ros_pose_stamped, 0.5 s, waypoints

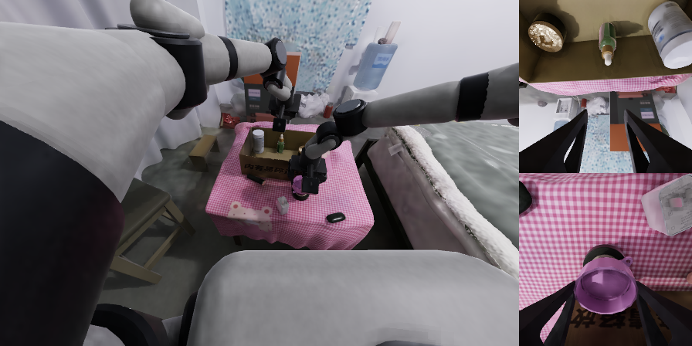R 409 -85 57, 1 0 -100, 17 98 0, 67. L 648 -37 180, 53 -15 -83, 27 96 0, 43. Base. Camera 65 59 461, 70 1 -72, 0 -100 -1
right_pose: {position: {x: 0.4095, y: -0.0854, z: 0.0574}, orientation: {x: 0.087, y: 0.996, z: -0.002, w: 0.003}}
right_gripper: {position: 0.0669}
left_pose: {position: {x: 0.6481, y: -0.0375, z: 0.1801}, orientation: {x: 0.131, y: 0.948, z: -0.041, w: 0.287}}
left_gripper: {position: 0.0430}
base: {forward: 0.0000, left: 0.0000, turn_left: 0.000}

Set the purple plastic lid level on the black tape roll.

right_pose: {position: {x: 0.4075, y: -0.0854, z: 0.0374}, orientation: {x: 0.087, y: 0.996, z: -0.001, w: 0.000}}
right_gripper: {position: 0.0822}
left_pose: {position: {x: 0.6483, y: -0.0371, z: 0.1799}, orientation: {x: 0.135, y: 0.948, z: -0.042, w: 0.284}}
left_gripper: {position: 0.0436}
